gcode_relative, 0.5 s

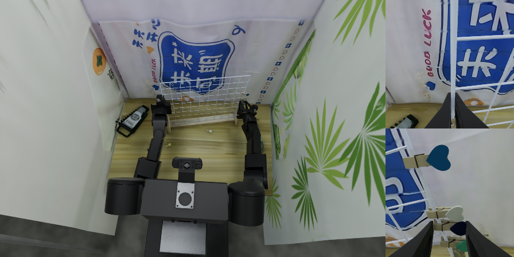R 642 -287 250, 98 20 6, 21 -94 -26, 37. L 568 169 364, 99 6 -14, 6 -100 0, 4. Camera -138 -29 1365, 47 2 -88, 6 -100 1

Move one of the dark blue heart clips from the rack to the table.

T1 G91 G1 X-1.7 Y-21.3 Z-7.1 A0.1 B-0.2 C0.3 S27.8
T2 G91 G1 X0.0 Y0.0 Z0.0 A0.0 B0.0 C0.0 S0.0
